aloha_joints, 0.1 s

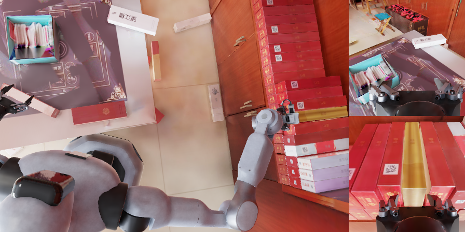R joints -33 15 0 72 118 -18 58, 471 -804 403, 27 -65 -71, -93 -38 0, 64. L joints 122 -72 -71 -136 -26 30 27, 288 341 361, 77 -18 -61, -23 -97 1, 90. Camera 193 -145 1573, 13 -12 -98, 24 -96 15
[2.130, -1.248, -1.235, -2.370, -0.455, 0.528, 0.476, 1.00, -0.584, 0.254, 0.007, 1.258, 2.066, -0.322, 1.015, 0.71]

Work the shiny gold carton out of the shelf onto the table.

[2.130, -1.248, -1.235, -2.370, -0.455, 0.528, 0.476, 1.00, -0.583, 0.254, 0.007, 1.258, 2.064, -0.321, 1.018, 0.69]
